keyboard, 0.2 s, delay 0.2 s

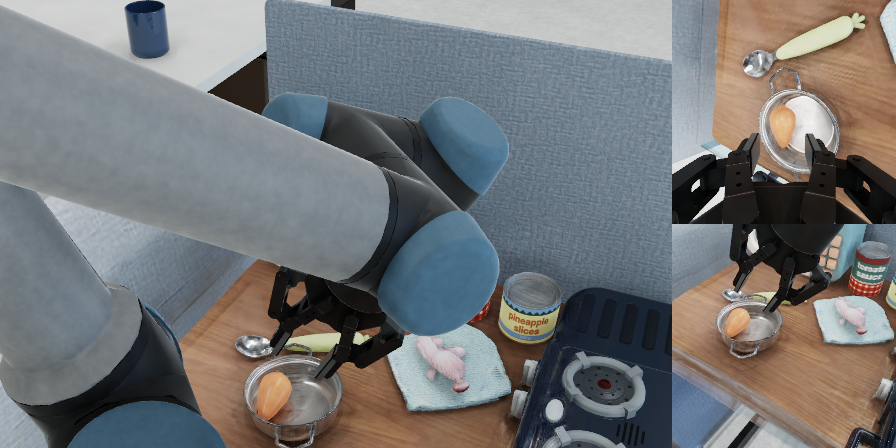R -30 563 613, -46 88 11, 86 47 -21, 41. Camera 647, 0 56 83, 100 0 0

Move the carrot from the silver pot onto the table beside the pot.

> a7 f16 w2 i1 e2 j1
